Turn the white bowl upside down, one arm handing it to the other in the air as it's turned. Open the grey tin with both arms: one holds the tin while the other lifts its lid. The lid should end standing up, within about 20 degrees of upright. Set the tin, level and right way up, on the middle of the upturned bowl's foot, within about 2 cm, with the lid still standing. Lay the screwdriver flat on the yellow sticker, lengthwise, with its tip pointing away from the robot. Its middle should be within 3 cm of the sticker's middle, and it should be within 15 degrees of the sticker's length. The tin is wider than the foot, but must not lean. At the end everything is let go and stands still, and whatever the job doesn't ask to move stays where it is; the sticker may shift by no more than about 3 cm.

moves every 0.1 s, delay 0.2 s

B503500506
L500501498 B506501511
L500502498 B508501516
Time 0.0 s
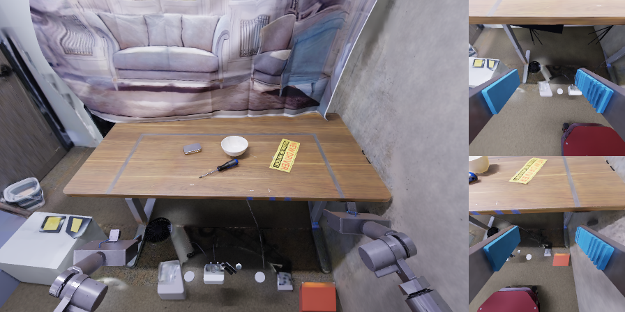C541 R594670368498568574600505498074e601631249 L408686353498569573600501502074e405633233 E500541

B510501518
B510502519
B510502519
B510503520
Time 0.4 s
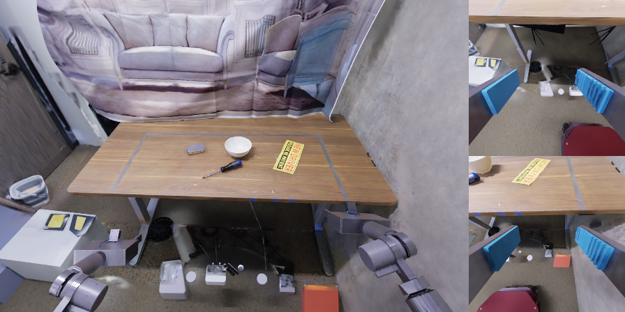C541 R594670368498568574600505498074e601631249 L408686353498569573600501501074e405633233 E500541

B510503520
B511503520
B511502520
B511502519
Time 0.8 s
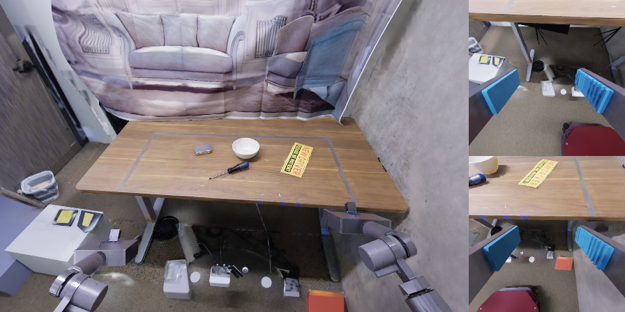C541 R594670368498568574600505498074e601631249 L408687353498569573600501501074e405633233 E500541

B510502519
B510502519
B510502520
B511502520
